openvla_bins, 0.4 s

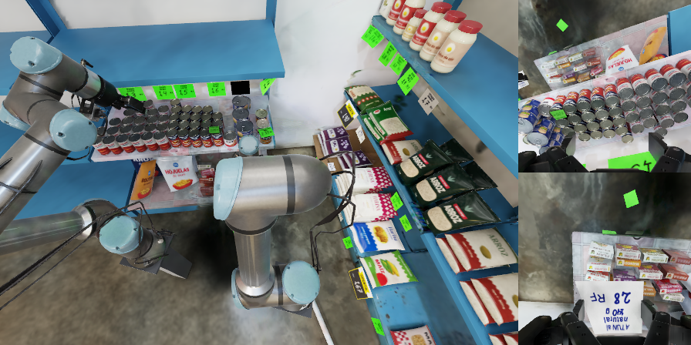R -53 -41 1091, -6 19 98, -99 14 -8, 71. L -443 -222 758, 10 8 99, -98 -19 11, 88. Camera 1453, 0 -55 -84

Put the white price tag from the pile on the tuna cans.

126 90 84 149 127 135 176 128 128 128 128 128 128 255
